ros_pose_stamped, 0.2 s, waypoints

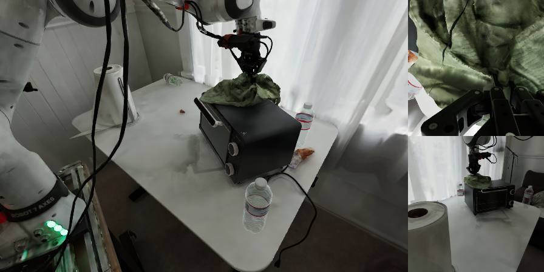R 763 -2 249, 5 -15 -99, -3 99 -15, 10. Camera 197 -501 566, 42 66 -62, 81 -58 -6
pose: {position: {x: 0.7627, y: -0.0015, z: 0.2493}, orientation: {x: -0.018, y: 0.997, z: -0.074, w: 0.026}}
gripper: {position: 0.0096}

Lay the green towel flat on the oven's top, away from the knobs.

pose: {position: {x: 0.7591, y: 0.0055, z: 0.2349}, orientation: {x: 0.104, y: 0.995, z: -0.001, w: -0.001}}
gripper: {position: 0.0004}
